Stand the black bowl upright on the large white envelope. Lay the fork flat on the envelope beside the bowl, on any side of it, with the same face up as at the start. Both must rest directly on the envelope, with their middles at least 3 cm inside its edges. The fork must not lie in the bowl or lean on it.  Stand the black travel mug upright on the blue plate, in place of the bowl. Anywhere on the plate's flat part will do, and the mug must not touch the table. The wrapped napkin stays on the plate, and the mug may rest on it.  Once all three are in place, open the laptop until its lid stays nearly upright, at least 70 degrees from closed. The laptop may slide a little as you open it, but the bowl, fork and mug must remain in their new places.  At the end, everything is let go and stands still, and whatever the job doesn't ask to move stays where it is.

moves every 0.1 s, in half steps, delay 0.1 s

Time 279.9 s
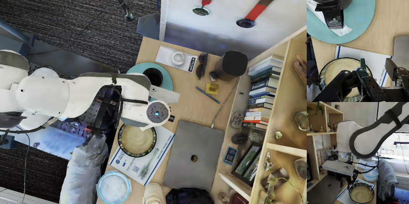C586 R502791255503600501595498469041e395671268

R542538427493498496514
R543544425493498493514
R545550417493496489511
R537542431494496491500
R535548430494496491510
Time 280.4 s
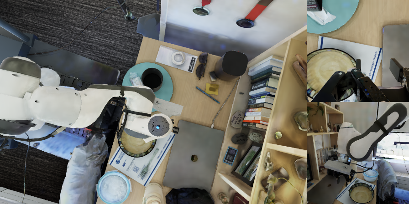C586 R509797242509600499595491470055e402673264

R538554429494496491510
R541560424492496490508
R534552436493498493500
R535556434493496493510
R540558433494496491510
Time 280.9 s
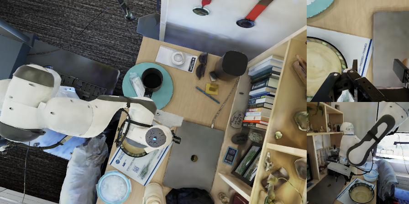C586 R513805231517598497594483471066e409675259

R543564425493496489508
R537556438494496491500
R537562438494496491509
R541564436495496490509
R544568431496496488507
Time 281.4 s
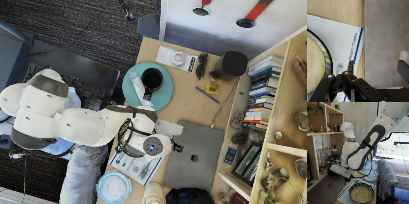C586 R518814220525597493593474473081e417680253

R538558444496498491500
R538568451498498492505
R539572461500498493505
R539572468500498493505
R536572478
